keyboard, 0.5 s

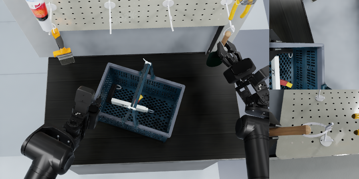R 285 899 492, -47 -14 87, 88 0 47, 16. L -135 1042 355, 23 64 73, 95 0 -30, 10. Camera 1186, 0 94 35, 100 0 0

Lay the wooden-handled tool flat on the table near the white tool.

R> r1 x16 L> d1 r3 w1 x10
